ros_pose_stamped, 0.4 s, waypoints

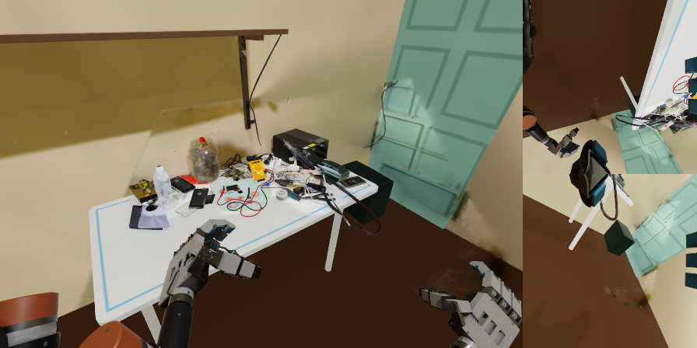R 565 -517 -8, 70 10 -70, -11 99 3, 141, tips -102 -34 150, -164 -201 127, -135 -219 125, -105 -237 123. L 512 52 178, 13 -72 -68, 76 51 -40, 145, tips -104 36 147, -157 205 127, -128 223 125, -95 235 126. Base. Camera 124 -1 655, 86 1 -51, 0 -100 -1
right_pose: {position: {x: 0.5654, y: -0.5170, z: -0.0082}, orientation: {x: -0.043, y: 0.922, z: 0.035, w: 0.383}}
right_gripper: {position: 0.1415}
right_thumb: {thumb_x: -0.1017, thumb_y: -0.0337, thumb_z: 0.1496}
right_index: {index_x: -0.1639, index_y: -0.2005, index_z: 0.1270}
right_middle: {middle_x: -0.1348, middle_y: -0.2190, middle_z: 0.1247}
right_ring: {ring_x: -0.1052, ring_y: -0.2367, ring_z: 0.1228}
left_pose: {position: {x: 0.5118, y: 0.0515, z: 0.1782}, orientation: {x: 0.361, y: 0.842, z: -0.335, w: 0.221}}
left_gripper: {position: 0.1449}
left_thumb: {thumb_x: -0.1039, thumb_y: 0.0358, thumb_z: 0.1471}
left_index: {index_x: -0.1570, index_y: 0.2048, index_z: 0.1270}
left_middle: {middle_x: -0.1277, middle_y: 0.2229, middle_z: 0.1255}
left_ring: {ring_x: -0.0949, ring_y: 0.2349, ring_z: 0.1265}
base: {forward: 0.0000, left: 0.0000, turn_left: 0.000}

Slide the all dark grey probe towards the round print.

right_thumb: {thumb_x: -0.1017, thumb_y: -0.0336, thumb_z: 0.1496}
right_ring: {ring_x: -0.1053, ring_y: -0.2368, ring_z: 0.1227}
left_pose: {position: {x: 0.5118, y: 0.0514, z: 0.1780}, orientation: {x: 0.361, y: 0.842, z: -0.335, w: 0.221}}
left_gripper: {position: 0.1445}
left_thumb: {thumb_x: -0.1045, thumb_y: 0.0355, thumb_z: 0.1471}
left_middle: {middle_x: -0.1275, middle_y: 0.2226, middle_z: 0.1257}
left_ring: {ring_x: -0.0946, ring_y: 0.2344, ring_z: 0.1268}
base: {forward: 0.0190, left: -0.0079, turn_left: 0.000}
